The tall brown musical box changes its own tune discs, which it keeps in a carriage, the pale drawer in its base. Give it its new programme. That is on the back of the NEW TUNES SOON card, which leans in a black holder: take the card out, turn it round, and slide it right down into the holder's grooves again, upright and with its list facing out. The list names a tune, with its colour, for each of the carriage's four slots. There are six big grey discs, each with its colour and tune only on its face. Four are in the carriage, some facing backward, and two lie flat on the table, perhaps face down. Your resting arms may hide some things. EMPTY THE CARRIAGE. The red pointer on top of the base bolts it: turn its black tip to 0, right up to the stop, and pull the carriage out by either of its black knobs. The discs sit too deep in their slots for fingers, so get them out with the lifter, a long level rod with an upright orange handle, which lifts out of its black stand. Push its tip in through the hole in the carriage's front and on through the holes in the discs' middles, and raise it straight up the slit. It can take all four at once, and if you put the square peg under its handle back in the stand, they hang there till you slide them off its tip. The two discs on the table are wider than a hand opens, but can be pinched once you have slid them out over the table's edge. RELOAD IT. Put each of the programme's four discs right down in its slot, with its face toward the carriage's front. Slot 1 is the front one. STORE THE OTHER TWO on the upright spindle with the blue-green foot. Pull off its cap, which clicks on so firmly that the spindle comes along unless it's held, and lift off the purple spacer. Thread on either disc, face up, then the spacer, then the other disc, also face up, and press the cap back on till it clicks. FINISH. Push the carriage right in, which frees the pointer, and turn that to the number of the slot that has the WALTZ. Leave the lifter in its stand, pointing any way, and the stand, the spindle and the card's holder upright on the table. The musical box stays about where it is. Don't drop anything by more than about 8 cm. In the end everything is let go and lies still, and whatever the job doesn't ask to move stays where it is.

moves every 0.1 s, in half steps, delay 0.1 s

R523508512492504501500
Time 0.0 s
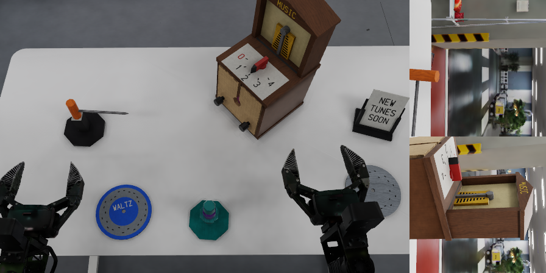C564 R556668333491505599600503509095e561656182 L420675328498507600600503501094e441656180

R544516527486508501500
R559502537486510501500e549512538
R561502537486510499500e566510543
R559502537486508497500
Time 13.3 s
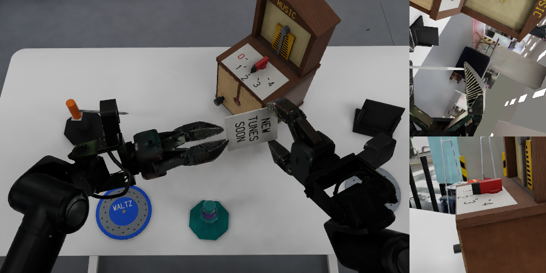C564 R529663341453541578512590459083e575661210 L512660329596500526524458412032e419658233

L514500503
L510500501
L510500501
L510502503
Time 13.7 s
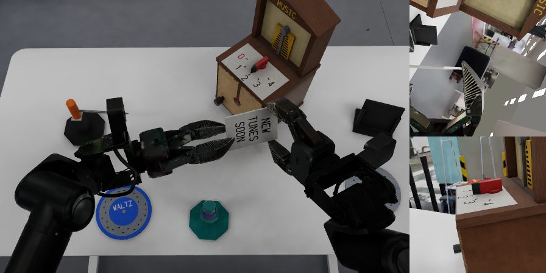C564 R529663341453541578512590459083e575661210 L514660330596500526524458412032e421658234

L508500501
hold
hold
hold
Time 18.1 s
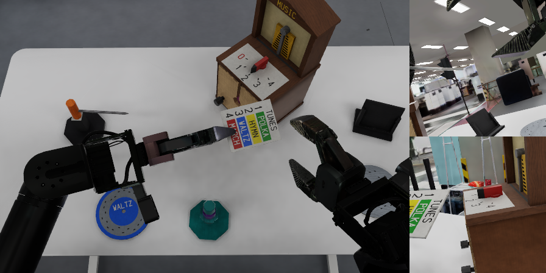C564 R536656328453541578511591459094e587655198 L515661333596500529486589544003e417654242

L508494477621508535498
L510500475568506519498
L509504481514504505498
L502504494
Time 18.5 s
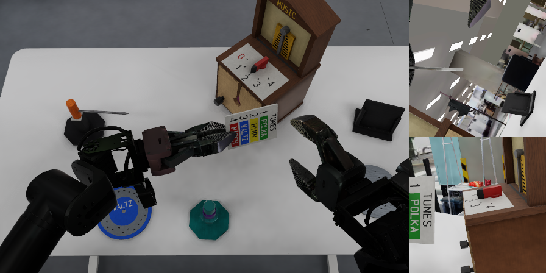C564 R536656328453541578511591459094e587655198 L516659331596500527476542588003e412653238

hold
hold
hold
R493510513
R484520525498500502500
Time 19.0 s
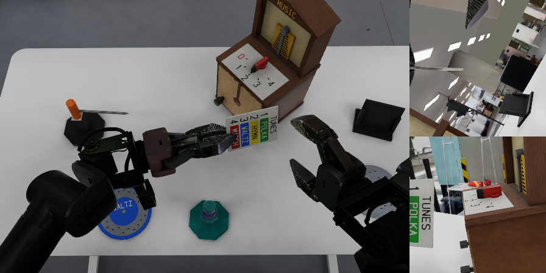C564 R536656328453541578512591459094e586656198 L516660331596500526476542588003e412653238

R480524532
R482520529
R486516525498502502500
R488514521
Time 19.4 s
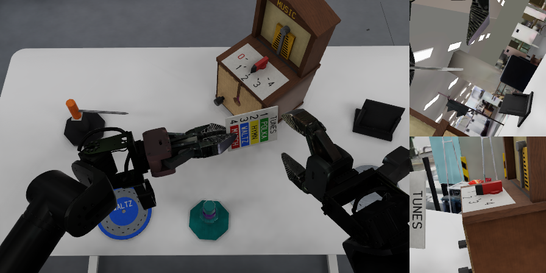C564 R533660333453541578511590459094e585657203 L515660331596500526476542588003e412653238

R489512519e503500516
R491512517e507500515
R491510515
R491510515
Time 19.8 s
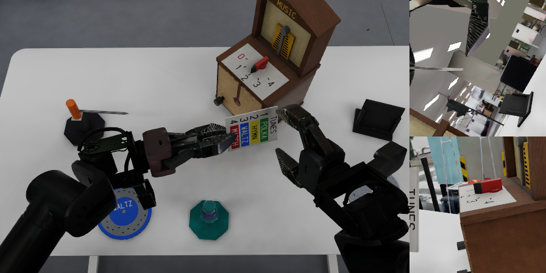C564 R531661336453541578510590458094e585658206 L516660331596500526476542588003e412653238

R495506510
R495508510
R495508512
R493510513
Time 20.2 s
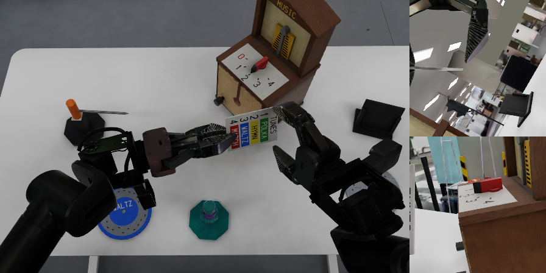C564 R530662338453542578511590458094e584658208 L516660331596500526476542588003e412653238

R491508515
R495508510e505498508
R498504504e508498503
R500504502
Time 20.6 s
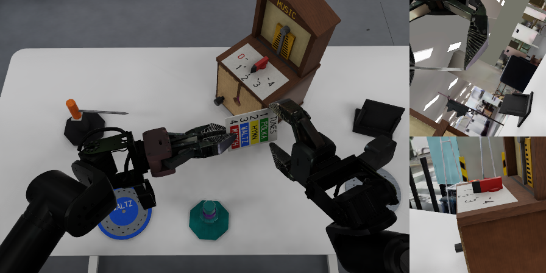C564 R529663340453541578510590458094e584659210 L516660331596500526476542588003e412653238

hold
hold
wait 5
R500500500500500502460
R500500500500500502460
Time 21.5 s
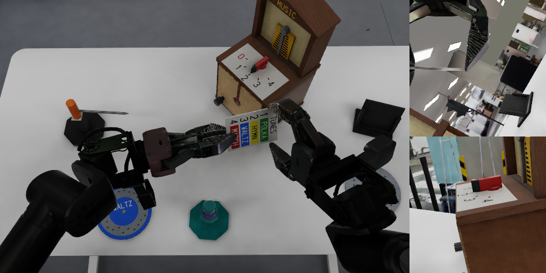C564 R529664340453541578510590458092e585658210 L516660331596500526476542588003e412653238

R500502498500500500460
R500502500500500500460
R500502500500500500460
R502500500500500500460
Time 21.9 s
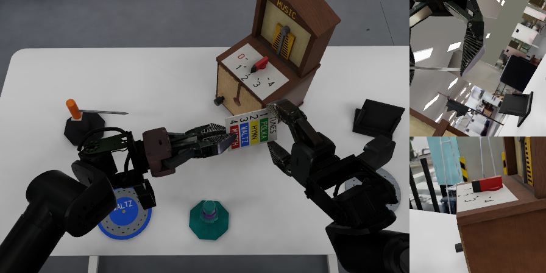C564 R529664340453541578509590458083e585658210 L515660331596500526476542588003e412653238

R500500500
R500502500
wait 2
L500500500502500500524
L500500500502500500524
L500502500500500500520
L500504500498500500509
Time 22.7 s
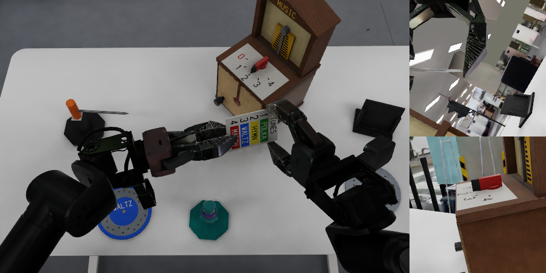C564 R529664340453541578510590458083e584658210 L515659331597500526476541588020e412653238

hold
hold
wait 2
R525500506 L473500494
R547502514 L447500488496498498500
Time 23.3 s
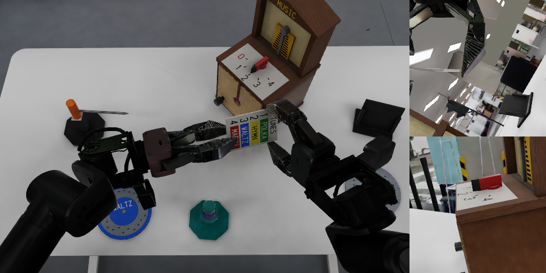C564 R529664340452541578509590458083e585658210 L515660330597500526476542588026e412653238

R570510527501500484490 L454502496
R571514530500496472490 L478500502500500500500
R569512533499496466490 L501498516488496495500
R569512535499496466490 L509500531473488488500
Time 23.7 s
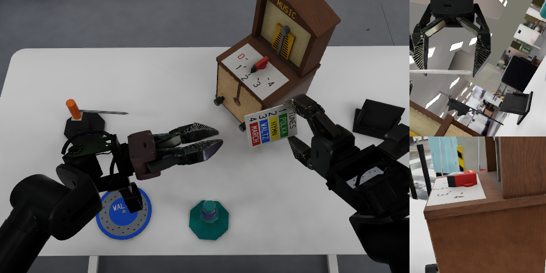C564 R541666345456547577521588458083e593655214 L508660330596500527476545586026e409652235

R567512533501496468490 L517496533469486484500
R569514533501496468490 L518498531467486487500
R569516531499496466490 L518498531467486487500
R569514533499496466490 L519496533469486484500
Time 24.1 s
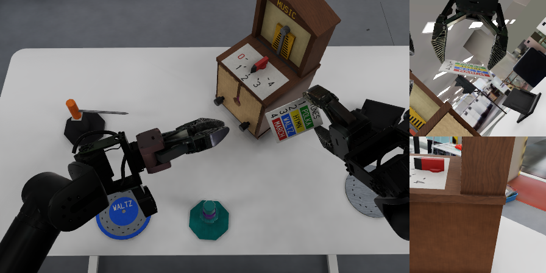C564 R554669351465555576541581459083e601649221 L512660336593498537473566570026e414655237

R567514531499496468490 L519496533467486485500
R567514531499496468490 L519498533467486485500
R567514531497494466490 L517496533469486484500
R567514533497496466490 L519498533467486487500
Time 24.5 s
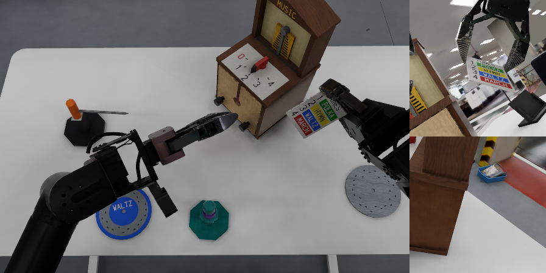C564 R567672357476563574560570461083e607643228 L516660343588498547475583550026e422658237

R569512533499496468490 L518498531467486487500e525504508
R567514531499496468490 L518496529467486485500e519502509
R569512531499496468490 L518502525467488487500
R565512531499496468490 L520500522469488484500
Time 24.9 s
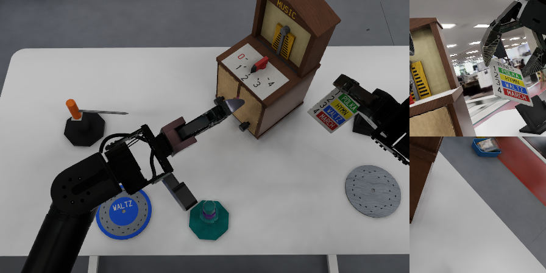C564 R580675363489567573576553462083e611637235 L520660349583503556480595525026e428659238

R567512531499496468490 L514496525469486484500
R565512531499494468490 L512500521467486485500e514502501
R565510531499496468490 L510500519467486485500e504500502
R563510529499496468490 L515504513467488489500
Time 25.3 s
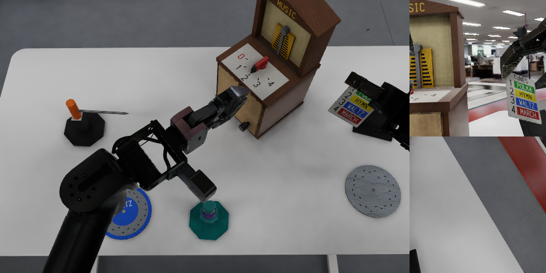C564 R593678369502568573587534465083e613633240 L522660354577508563490600499026e435660238

R552510524500496470490 L517496513469488484500
R548508522499496468490 L513494511469486484500e518502499
R540506519499496468490 L507500513467486485500e508500501
R533504515500496470490 L515498507469488486500
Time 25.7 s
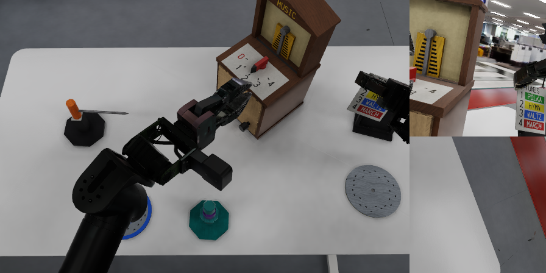C564 R603680374516566573594513468083e613630245 L524661358572516568502597474026e440661238

R527506512498496480490 L513494509469488484500
R523506512499498488490 L511492507467488485500e521498506
R523504510 L505498510467486485500e511496511
R517504509 L510492505469488486500
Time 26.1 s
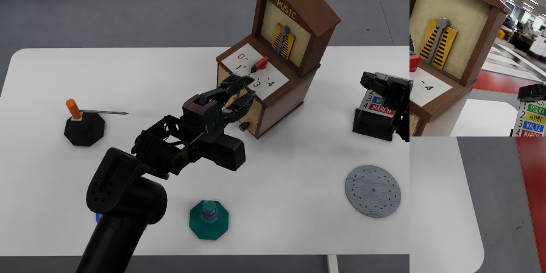C564 R609681376523564573595501470083e612629248 L526661360567526569516586452026e445661238

R517504507 L512492505469488484500
R517502507 L509490507469486484500e508490525
R515502507 L507492507469486486500e497486536
R517502509 L510490505471488486500
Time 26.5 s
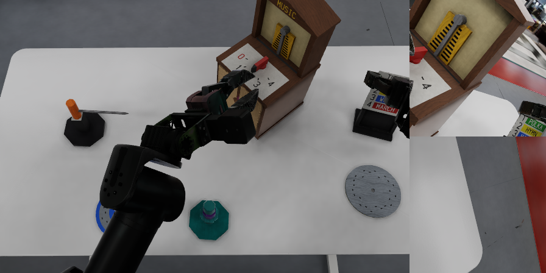C564 R611682377523564573595501470083e612628249 L527662361563536569530570435026e449659242

R517504507 L508492505469488486500
R517504507 L508492505469488486500e498478548
R510502503 L509488507471488486500
R504500502 L505490508471488486500
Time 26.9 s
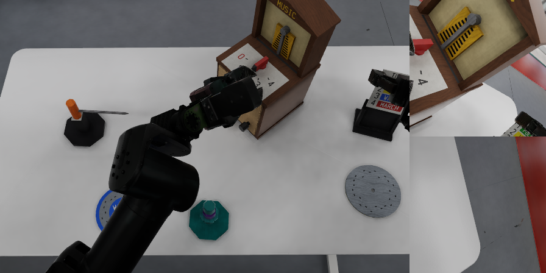C564 R614682379523564573595501470083e612628249 L528662362561546564543549424026e450656250

L507492507469486484500
L505492510469486486500e495462559
L505490510469488486500
L499492512469486488500
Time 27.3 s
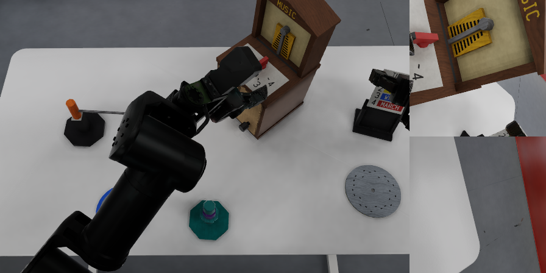C564 R614682379523564573595501470083e612627250 L530662362561554558555524420026e450649260

L501492512469484486500
L501490514469486486500
L497492512483492493500
L495492510
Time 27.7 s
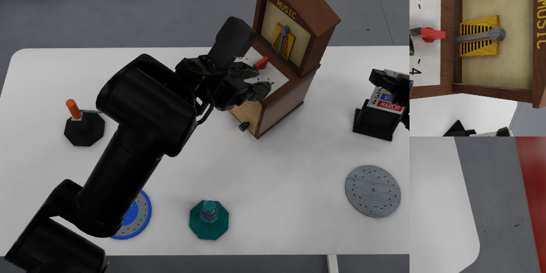C564 R614682379523564573595500470083e612627250 L531661364561561551563501422026e450642269

hold
hold
hold
R500506504498500500490 L513516515500498500474
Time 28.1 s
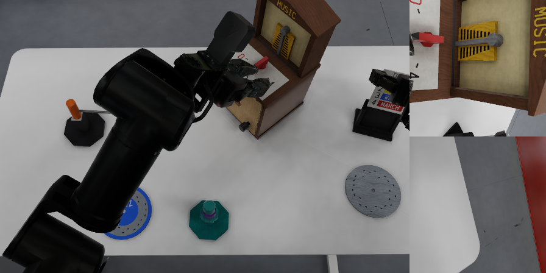C564 R614682379523564573595500470083e612627250 L530661364561561551564501423026e450640271

R502514506496500502490 L528534528498498500474
R500516504 L524540530498498500482
R500514500 L516530531
R498516496 L496516526
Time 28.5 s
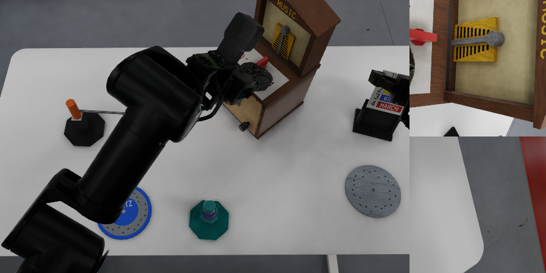C564 R615685380522565572595501470083e611628251 L535667369560561551565500424000e450637273

R497518492 L478506524
R497522490 L468500523e465478519
R495522490 L470500522e462476521
R493522489 L464500531
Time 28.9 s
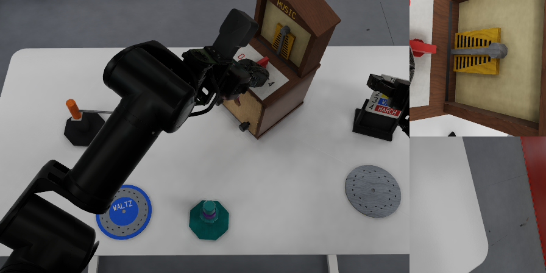C564 R615688378523565572595501469083e611629250 L532668373561561550564499423000e447634276

R491524489 L472500530
R491520491 L484498525
R489516493 L486498523
R489516491 L488496501e477486508
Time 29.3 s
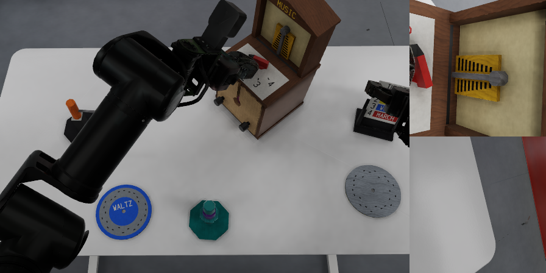C564 R615692377523565572595501469083e610630249 L528668378560562550564499424000e443631278

R487518489 L485492487e466496501
R487520489 L483486483
R487520489 L489484483
R487520489 L487486487
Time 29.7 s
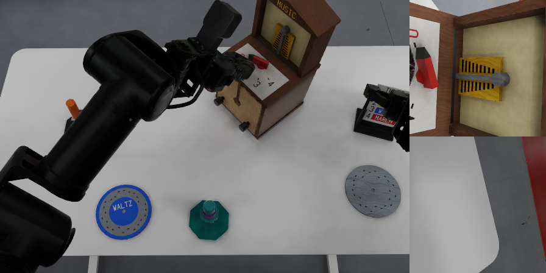C564 R615694376523565572595501469083e610631247 L526666375560561551565500424000e439630278

R485522489 L485488491
R487516491 L489490491e478492502
R488510495 L489492491e476490504
R490502497 L488490495
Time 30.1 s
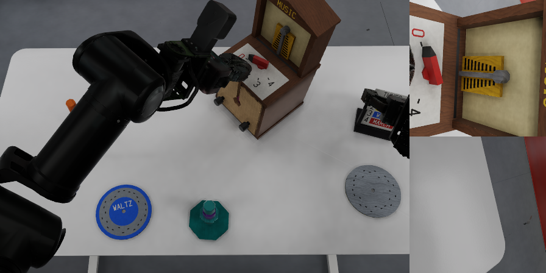C564 R614696374523565572595501469083e610632247 L523664373560561551565499424000e435630278

R490502499 L492486495
R490502499 L492488495
R490500499 L490488495
R490500499 L491490493
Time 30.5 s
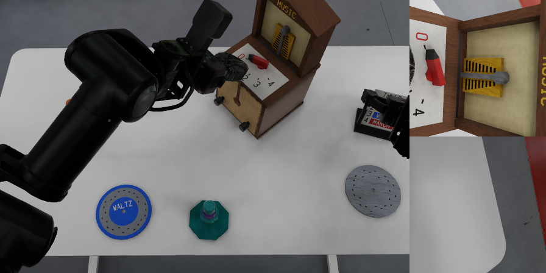C564 R614697374523565572595501469083e610632247 L521662372560561551565500424000e433630278

R492500499 L491492493
R496500500 L494496496e486492503
Le488490503
L496500502
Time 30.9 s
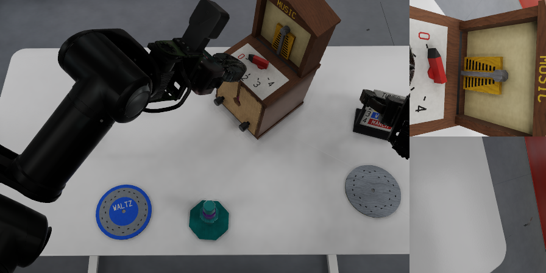C564 R613697374523565572595501469083e610632246 L520661371560561551565500424000e431629278

hold
hold
R498500500498500500514 L498498500500500500540
R498500500498500500512 L498498500500500500540
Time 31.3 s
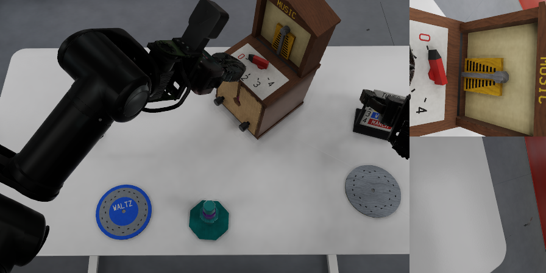C564 R613697374523566572595501470083e610632246 L520661371560561551565500424003e430629278

R500500500500500500510 L500498500500500500540
R506496502502502498506 L500500500500500500522
R506496502 L500500500500500500510
R504496502
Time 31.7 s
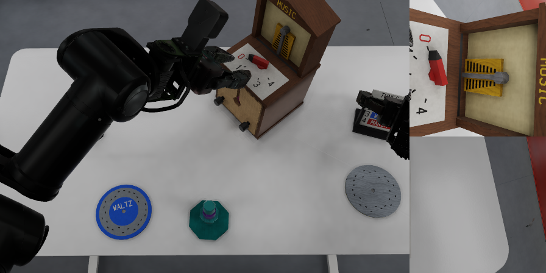C564 R613697374523566572595501470094e610632246 L520661371560561551565500424044e430629278

hold
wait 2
R494480480 L484496479
R487464461 L467494461502500498500
R474466450500494500500 L456496449504500496500
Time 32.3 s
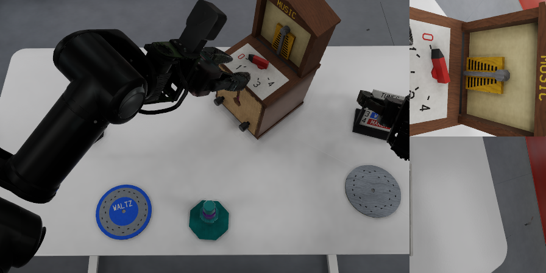C564 R612694372523566572595501469094e612631244 L518660368560561551565500424046e428630276

R464476447500490500500 L456498445
R452488448502486500500 L457496443502500496500
R446494452504482500500 L456492447
R442500450504482502500 L454498446502498498500
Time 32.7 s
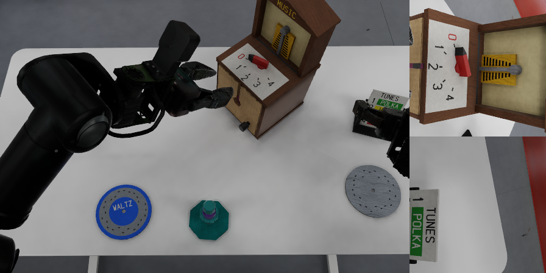C564 R604689362517564575597501476094e618629236 L509658358562559553565500424046e417635268

R444500452504482502500 L456496445504500496500
R442500452504480500500 L459502441
R444500452504480500500 L457504443502500498500
R442500452504482502500 L461504441504498496500
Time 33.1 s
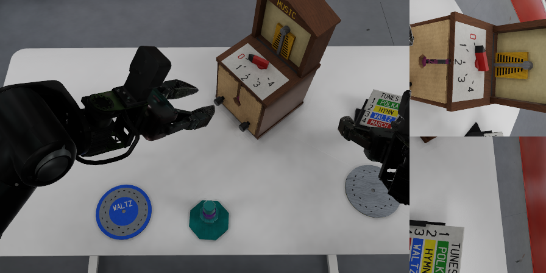C564 R592688354507561579599503489094e622625228 L500658347563556554565500424046e407639258

R442500452504482500500 L461510441
R440500451504480500500 L465516437502500498500
R440500451502480502500 L465516439
R442500450502482502500e508488475 L467522436500500496500
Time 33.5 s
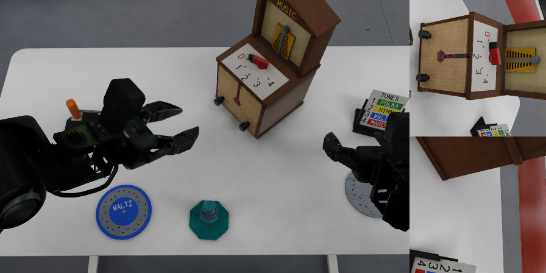C564 R580687345496558581600504502094e625621223 L493659335564553556565501424046e397640245

R442498454504482500500e506492475 L471524438502500496500
R440500453504480502500 L473530436
R440500453504480502500 L477532434500500498500
R442500450504482502500 L477534436502500496500
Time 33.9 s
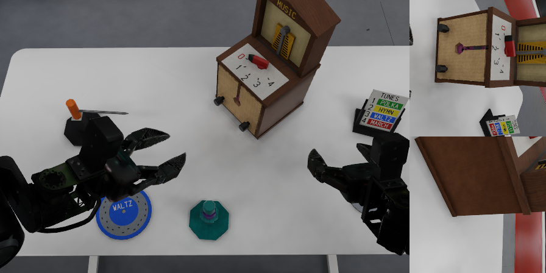C564 R568686337485555582599504516094e626619219 L487662324565551557566501424046e388637230

R440502449502482502500 L479540433
R440504449502480500500 L483546433500500498500
R438500451502480500500 L487544435
R438502451502482502500 L491552435498500498500
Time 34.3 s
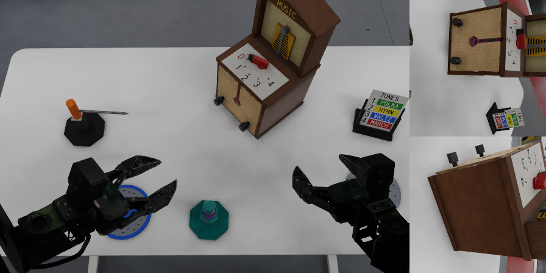C564 R557685328474552581596503528094e627616217 L484669312566547558566501425046e382632215

R438500451504482504500 L495552440500500496500
R440502449504480502500 L502560444
R440502449502480502500 L506566447498500498500
R440500451502482502500 L517562459500500496500
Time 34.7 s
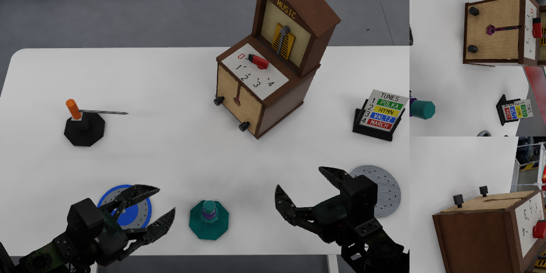C564 R545684319463548579591503541094e628616215 L483678302567545559566501425046e381628205

R440498451502482502500 L523564466
R438500451502480502500 L524556478500500496500
R438500451504480502500e491520483 L525546486e532536479
R440500453504482502500e491522483 L521540490
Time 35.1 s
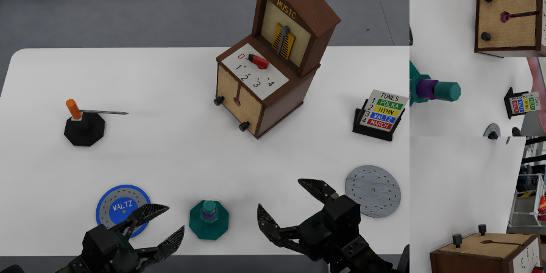C564 R533683310452546575585501553094e627617214 L487689296568543560566501425046e385633200

R442498452502484504500 L519532492
R449498458502482502500 L516526497
R453498462502482502500 L514524497
R462498471502490502500 L512520497
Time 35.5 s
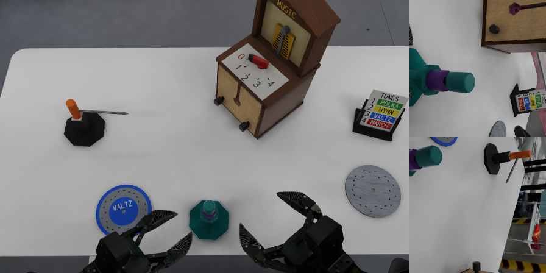C564 R522682302443543570578500563094e625621212 L491695295568543560566500425046e389638198

R466500475 L510518495
R470500478 L510514495
R474498480 L510514497
R479498484 L510514497
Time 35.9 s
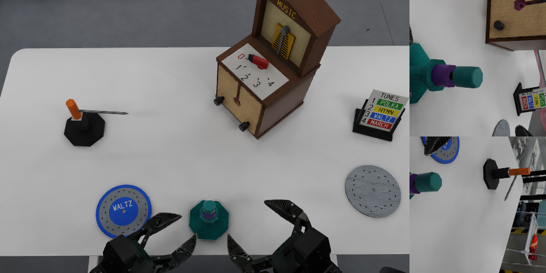C564 R516682298441542569576500565094e624624210 L493698295568543560566500425046e392640198

R481498485 L508514497
R483498487 L508516497
R485498487 L510514497
R485500487 L506510498
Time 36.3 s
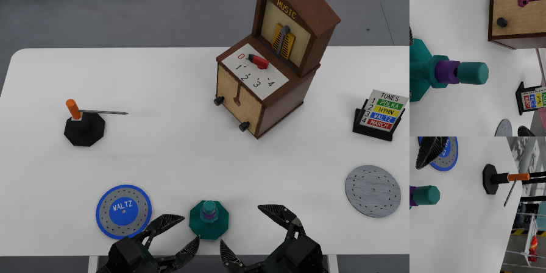C564 R513681295441542569576500565094e622626209 L495700295568543560566500425046e393642198

R485500489 L502504498
R489500493
R489498493
R489500489
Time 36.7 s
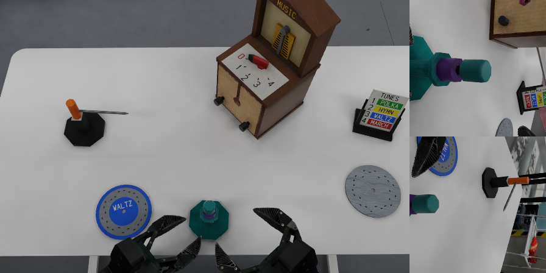C564 R511681294441542569576500565094e621627209 L495701294568543560566500425046e394642198

R489500491
R496502494
hold
hold
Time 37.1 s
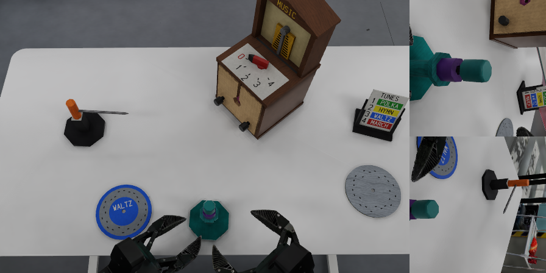C564 R510681293441542569576501565094e621629208 L495701294568543560566500425046e394643198

hold
R491506509500500500460 L511506507
R481514518500500500460 L519514517502500500500
R482518524500500500460 L524512520
R488526523498500498471 L520512519
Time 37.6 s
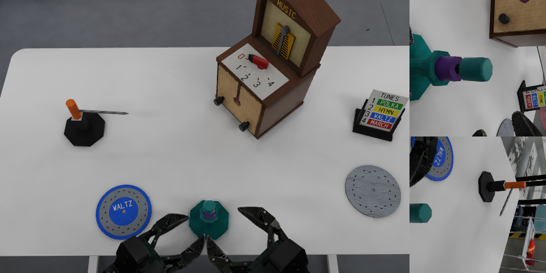C564 R507681295440541568575501566067e618632209 L497703296568542560566501425046e396645199

R492522521498500498486 L517508517
R491520517498500498494 L513508515
R495520514 L513506511
R495520512 L511506511
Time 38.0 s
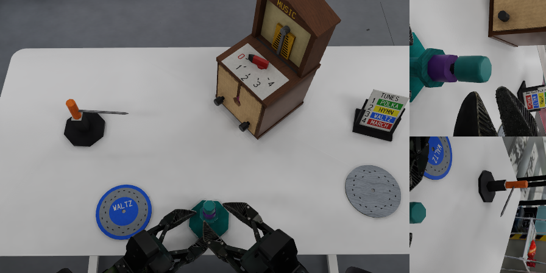C564 R504683298439541568575501566047e615637210 L501705299568542560566501425046e400648201

R497520512 L511506509
R497520512 L509506511
R497518512 L509506509
R497520510 L509504509
